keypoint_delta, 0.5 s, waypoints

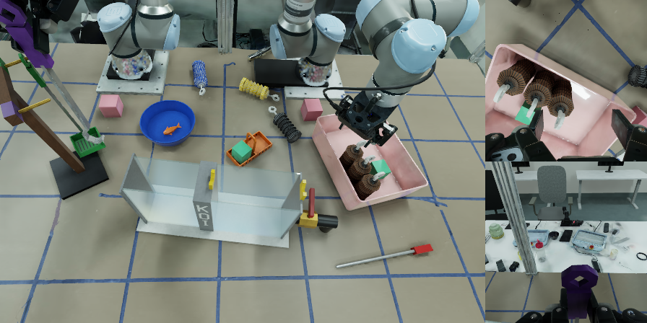R -254 233 299, 5 55 -84, -100 -1 -7, 23. L 338 563 416, 10 99 10, -71 0 71, 76. Camera 796, 6 87 50, 100 -7 0

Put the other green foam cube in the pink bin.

R500499500477500498521500502 L299590509499500505505500499
